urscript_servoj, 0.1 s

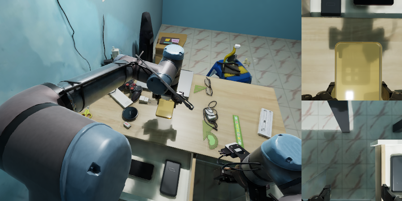R joints -56 -74 -134 -62 90 35, 345 -241 129, 0 0 -100, 2 100 0, 88. L joints -101 -124 -78 -68 90 -9, 660 46 104, -1 0 -100, 2 100 0, 79. Camera 151 7 762, 61 15 -78, 24 -97 1
servoj([-0.9859, -1.2866, -2.3444, -1.0891, 1.5778, 0.6186]) # right
rq_move(0) # right
servoj([-1.7619, -2.1721, -1.3680, -1.1916, 1.5753, -0.1614]) # left
rq_move(25) # left

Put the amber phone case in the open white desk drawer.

servoj([-1.7377, -1.9698, -1.7354, -1.0215, 1.5759, -0.1367]) # left
rq_move(73) # left
